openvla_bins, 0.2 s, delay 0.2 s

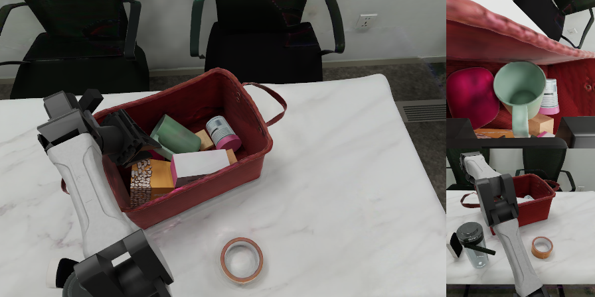R -162 5 721, 43 -12 89, 68 -61 -41, 33. Camera 765, -1 -47 -88

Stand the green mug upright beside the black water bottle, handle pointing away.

131 125 134 128 128 129 116
